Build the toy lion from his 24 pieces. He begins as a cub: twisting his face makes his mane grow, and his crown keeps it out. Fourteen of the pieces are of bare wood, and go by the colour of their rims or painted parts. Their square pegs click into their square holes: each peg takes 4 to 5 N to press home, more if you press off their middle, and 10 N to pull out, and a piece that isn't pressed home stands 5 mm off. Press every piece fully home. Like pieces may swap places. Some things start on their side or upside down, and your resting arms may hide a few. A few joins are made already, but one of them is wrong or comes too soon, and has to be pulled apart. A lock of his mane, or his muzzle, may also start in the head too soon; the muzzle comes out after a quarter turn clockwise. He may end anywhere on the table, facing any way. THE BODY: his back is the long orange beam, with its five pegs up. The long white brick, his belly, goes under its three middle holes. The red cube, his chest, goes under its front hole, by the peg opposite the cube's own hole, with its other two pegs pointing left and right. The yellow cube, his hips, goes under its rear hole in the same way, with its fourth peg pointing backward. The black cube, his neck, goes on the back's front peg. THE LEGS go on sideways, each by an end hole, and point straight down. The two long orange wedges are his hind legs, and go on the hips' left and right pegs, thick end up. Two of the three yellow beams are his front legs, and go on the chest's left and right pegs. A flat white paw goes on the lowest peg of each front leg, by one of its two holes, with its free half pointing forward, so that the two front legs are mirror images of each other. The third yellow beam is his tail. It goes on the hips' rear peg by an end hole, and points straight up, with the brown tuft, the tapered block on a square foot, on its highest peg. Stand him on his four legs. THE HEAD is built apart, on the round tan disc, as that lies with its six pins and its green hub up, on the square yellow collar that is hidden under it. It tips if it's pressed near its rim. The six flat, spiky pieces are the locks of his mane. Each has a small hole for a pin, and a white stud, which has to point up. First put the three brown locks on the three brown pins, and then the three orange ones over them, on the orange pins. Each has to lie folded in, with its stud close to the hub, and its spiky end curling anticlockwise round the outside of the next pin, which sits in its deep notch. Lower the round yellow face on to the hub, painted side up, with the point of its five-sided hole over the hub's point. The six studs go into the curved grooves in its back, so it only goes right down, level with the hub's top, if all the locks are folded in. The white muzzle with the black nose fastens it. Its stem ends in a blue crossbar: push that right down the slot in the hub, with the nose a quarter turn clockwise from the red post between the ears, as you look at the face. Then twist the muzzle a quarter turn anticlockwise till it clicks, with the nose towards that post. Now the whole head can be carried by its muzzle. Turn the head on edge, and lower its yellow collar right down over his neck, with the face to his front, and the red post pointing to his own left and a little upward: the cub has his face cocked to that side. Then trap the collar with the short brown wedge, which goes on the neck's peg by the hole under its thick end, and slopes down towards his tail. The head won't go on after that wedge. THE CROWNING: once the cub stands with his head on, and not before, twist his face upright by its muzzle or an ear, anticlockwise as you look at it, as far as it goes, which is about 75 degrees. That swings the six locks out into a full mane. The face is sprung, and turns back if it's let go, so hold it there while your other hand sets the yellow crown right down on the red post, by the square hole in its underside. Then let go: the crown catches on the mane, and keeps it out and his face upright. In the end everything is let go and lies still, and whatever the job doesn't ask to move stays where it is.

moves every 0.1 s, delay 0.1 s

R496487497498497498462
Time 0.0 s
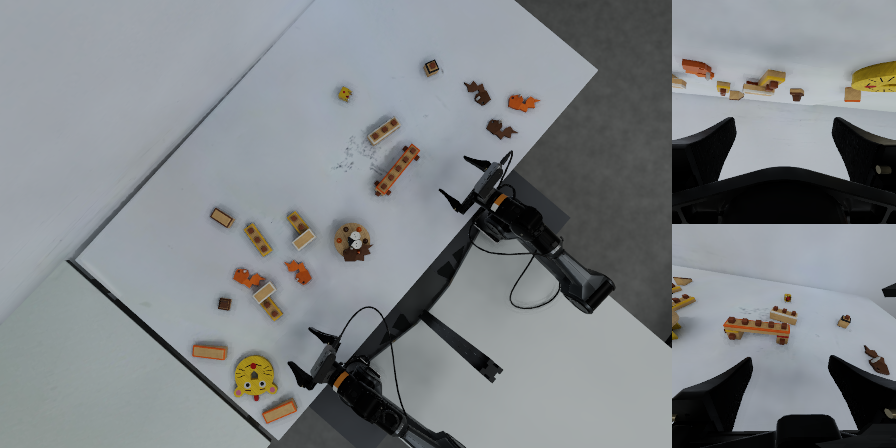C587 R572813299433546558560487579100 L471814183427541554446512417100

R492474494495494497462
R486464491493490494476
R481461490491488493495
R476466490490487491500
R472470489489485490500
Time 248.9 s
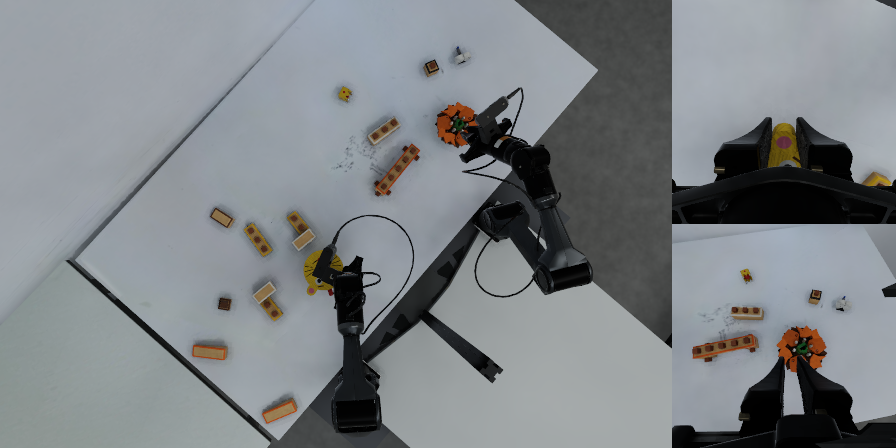C587 R577796323465584542578501563015 L506821224501600503463503407025

L525511507502498502490
L516519506502498502490
L509521505502499502490
L504520503
L500517503
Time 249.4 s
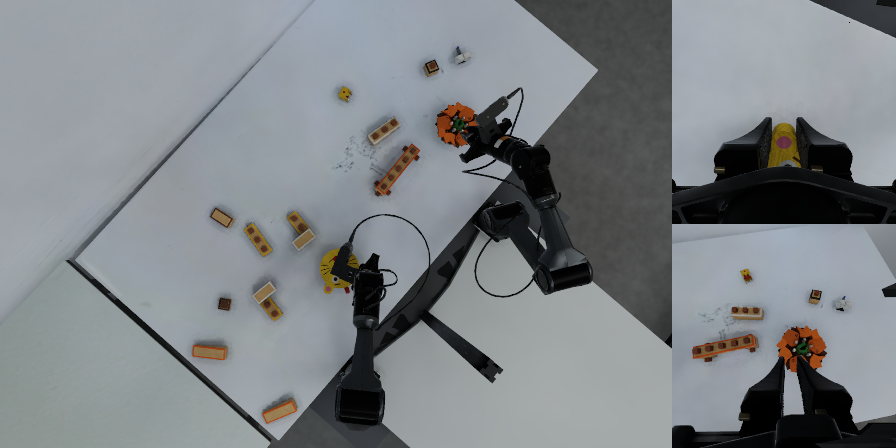C587 R577796323465584542578501563015 L516827225500600503465503406025

L498515502
L497513502
L497510502
L497508502
L497507502
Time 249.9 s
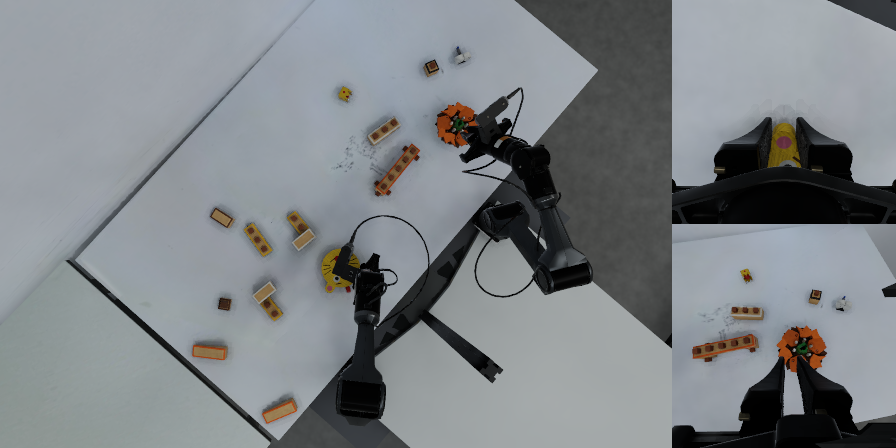C587 R577796323465584542578501563015 L517833225499600504465503406025

L497508501
L497508501
L497506502
L497503502
L497501501
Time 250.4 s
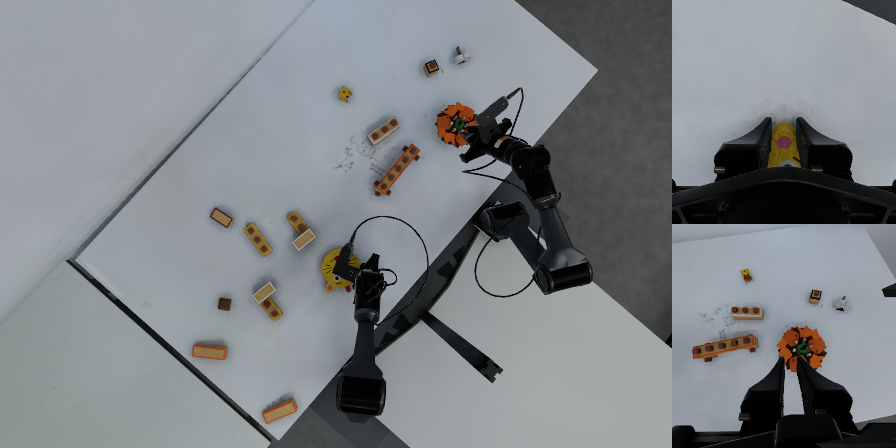C587 R577796323465584542578501563015 L517836225499600504466504406025

L497501501
L497501501
L497501500
L497501500
L497500500
L497500500
L497501500
L497500501
L497501500
L497501500
L497500500
L497500500
L497501500
L497501500
L497500500
L497500500
L497500500
L497500500
L496501500
L497500500
L498500501
hold
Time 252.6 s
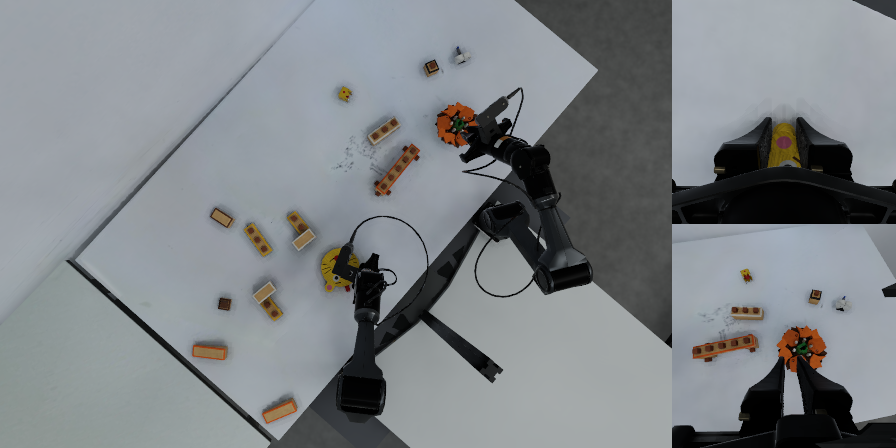C587 R577796323465584542578501563015 L516836225499600504465504406025

hold
R485500497495497500528 L498500501500501500526
R470501495490493501528 L498500501500501501526
R474501496491494501515 L498500501500500501521
R473506493489494498500 L497489501
R469508489488493497500 L496477501501500500500
